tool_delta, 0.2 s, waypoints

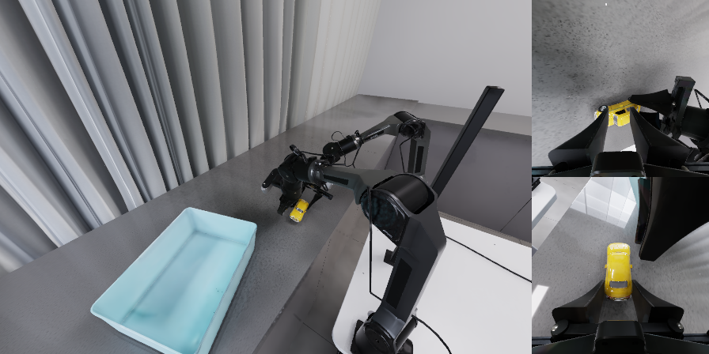R 142 507 580, -50 73 -48, -85 -29 44, 42. L 92 460 541, 11 90 43, 53 -42 74, 32. Camera 533, 0 55 83, 100 0 0

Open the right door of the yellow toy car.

R500500500500500500495 L508501515493493502495
